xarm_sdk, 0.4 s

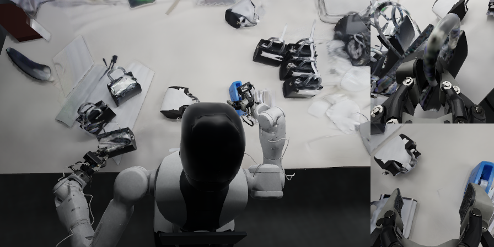R 440 -210 309, 67 50 -54, 52 -84 -14, 89. L 171 445 281, 80 -54 -27, -60 -73 -32, 9. Camera -45 52 1327, 32 0 -95, -1 -100 0
right.set_servo_cartesian([439.5, -210.1, 309.1, -165.3, -55.8, 19.2])
right.set_gripper_position(628)
left.set_servo_cartesian([171.4, 445.3, 281.2, -129.8, -65.1, -86.8])
left.set_gripper_position(66)

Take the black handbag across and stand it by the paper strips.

right.set_servo_cartesian([424.9, -180.9, 372.9, -153.8, -59.0, 23.8])
right.set_gripper_position(539)
left.set_servo_cartesian([223.9, 402.3, 335.6, -120.6, -68.4, -111.6])
left.set_gripper_position(0)
